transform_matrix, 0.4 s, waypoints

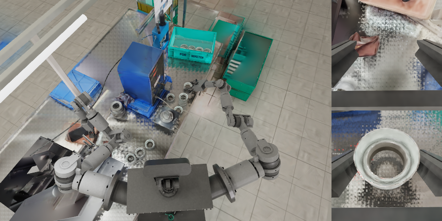R 776 -209 35, 45 53 -72, 76 -65 0, 70. L 388 476 138, -3 -1 -100, 100 -1 -2, 74. Camera -142 -1 1390, 46 -1 -89, -6 -100 -2
right matrix: 0.467 0.760 0.453 0.776 0.544 -0.650 0.530 -0.209 0.698 -0.001 -0.717 0.035; gripper: 0.070
left matrix: 0.013 1.000 -0.025 0.388 1.000 -0.013 -0.009 0.476 -0.009 -0.025 -1.000 0.138; gripper: 0.074

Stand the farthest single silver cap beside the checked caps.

right matrix: 0.438 0.726 0.530 0.792 0.522 -0.686 0.507 -0.207 0.732 0.055 -0.679 0.099; gripper: 0.063
